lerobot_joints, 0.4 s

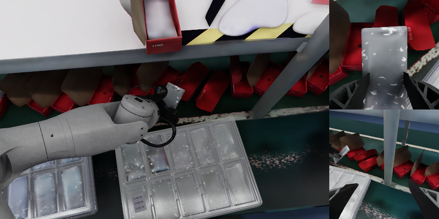R joints -132 -63 167 -128 16 49 83, 251 -402 353, 74 33 -59, 38 -92 -3, 82. L joints 22 -53 12 -102 -96 24 34, 455 -6 114, 48 -37 -80, -60 -80 1, 50. Camera 109 30 877, 40 -3 -92, -9 -100 0
{"right_j1.pos": -132.1, "right_j2.pos": -63.0, "right_j3.pos": 167.4, "right_j4.pos": -128.4, "right_j5.pos": 16.4, "right_j6.pos": 48.8, "right_j7.pos": 82.8, "right_grip.pos": 100, "left_j1.pos": 22.1, "left_j2.pos": -52.6, "left_j3.pos": 12.4, "left_j4.pos": -101.7, "left_j5.pos": -95.7, "left_j6.pos": 23.8, "left_j7.pos": 34.1, "left_grip.pos": 61}

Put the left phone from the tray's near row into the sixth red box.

{"right_j1.pos": -132.1, "right_j2.pos": -63.0, "right_j3.pos": 167.4, "right_j4.pos": -128.4, "right_j5.pos": 16.4, "right_j6.pos": 48.8, "right_j7.pos": 82.8, "right_grip.pos": 100, "left_j1.pos": 21.0, "left_j2.pos": -61.6, "left_j3.pos": 10.3, "left_j4.pos": -79.4, "left_j5.pos": -91.0, "left_j6.pos": 27.3, "left_j7.pos": 19.0, "left_grip.pos": 9}
